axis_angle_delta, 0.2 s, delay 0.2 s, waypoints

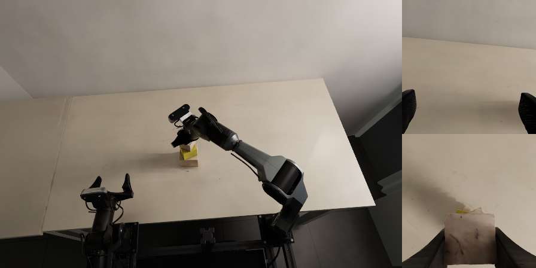R 320 24 238, 39 28 -88, 58 -81 0, 40. L 178 298 189, 97 -1 -24, 1 -100 8, 100. Camera -127 -7 1015, 49 -3 -87, -7 -100 -1

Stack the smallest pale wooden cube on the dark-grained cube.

right position: 0.0 0.0 -0.2; rotation: -0.52 -0.41 -0.75 0.6; gripper: 2.4
left position: 0.0 0.0 0.0
